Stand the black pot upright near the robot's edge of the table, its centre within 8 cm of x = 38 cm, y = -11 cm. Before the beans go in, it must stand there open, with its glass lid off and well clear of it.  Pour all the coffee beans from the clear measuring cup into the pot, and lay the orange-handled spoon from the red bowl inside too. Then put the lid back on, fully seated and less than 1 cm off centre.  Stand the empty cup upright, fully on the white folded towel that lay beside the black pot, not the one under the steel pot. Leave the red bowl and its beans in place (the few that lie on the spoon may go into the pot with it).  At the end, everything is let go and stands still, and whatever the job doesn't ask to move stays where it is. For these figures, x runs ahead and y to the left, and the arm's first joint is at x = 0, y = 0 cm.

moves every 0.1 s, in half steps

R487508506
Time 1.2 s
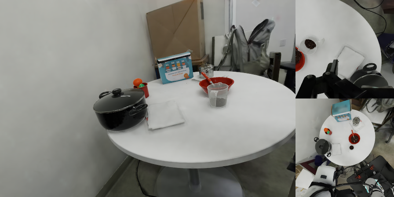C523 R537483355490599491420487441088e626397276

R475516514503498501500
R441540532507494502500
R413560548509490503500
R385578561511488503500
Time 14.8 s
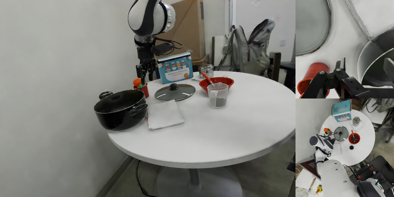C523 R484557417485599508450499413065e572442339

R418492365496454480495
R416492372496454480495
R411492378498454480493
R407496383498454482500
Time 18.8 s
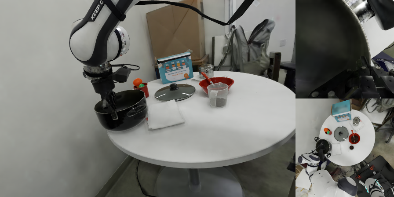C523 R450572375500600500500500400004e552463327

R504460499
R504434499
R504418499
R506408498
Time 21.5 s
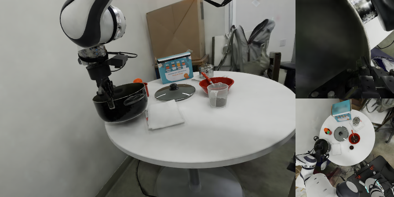C523 R451560374501600500500500400004e554455326

hold
hold
hold
hold
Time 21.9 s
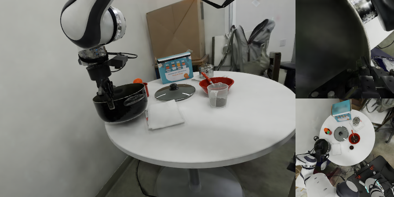C523 R451560375500600500499500400004e553455326

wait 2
R515478495502508499497
R530458490504514499497
R566426484506528498497
R606398478508538498497
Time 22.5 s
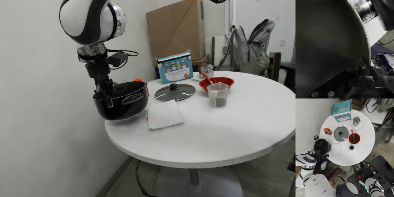C523 R451556374499600501490501400004e555450325

R652398475506550494497
R687406474506556492497
R715430474502562493497
R728452471502564493497
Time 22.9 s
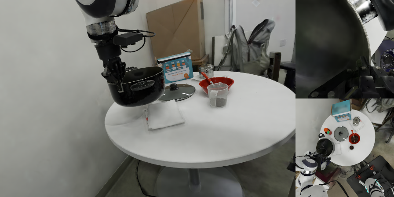C523 R468544374500600504463504407004e565430321

R732468470501564496497
R732476468501564496497
R726478470499562498497
R720478472499562498497
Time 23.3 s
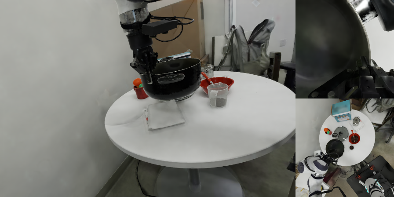C523 R496543374503600503435505424004e579415316

R715478474499560498497
R709480477500560500497
R706480479500558500497
R702482480500556500497
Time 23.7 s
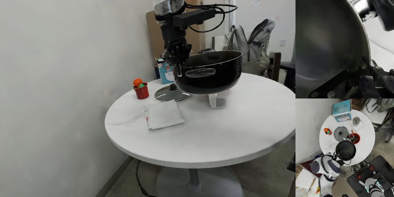C523 R523542376505600503415506448004e591406311

R700482481498556501497
R696482482499554503497
R688486482499552503497
R682488482501550502497
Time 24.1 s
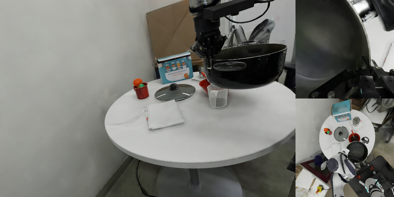C523 R550542378505600501404505474004e602401306

R653504479501542502497
R629520476500534500497
R589548475500522500497
R560570476499514498497
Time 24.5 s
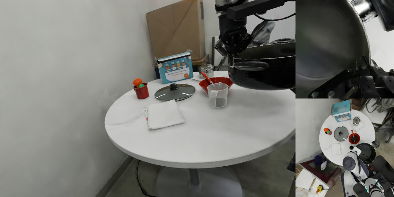C523 R568546378504600501400504492004e607400306

R535588478499506498497
R522602482
R514598485
R513590487
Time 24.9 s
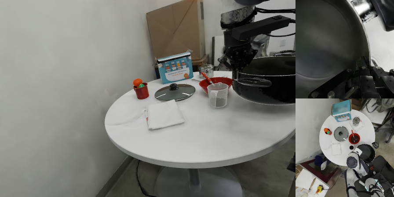C523 R570559377504600502400505494004e601404313

R511568488
R506548492
R504534492
R506526492
